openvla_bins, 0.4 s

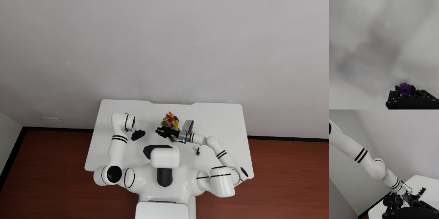R -38 126 1177, -93 -17 33, 37 -48 80, 23. L -253 148 1450, -16 23 96, -86 45 -25, 32. Camera 1373, -2 -50 -87

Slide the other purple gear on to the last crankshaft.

128 128 128 128 128 128 95 128 127 127 128 127 128 0
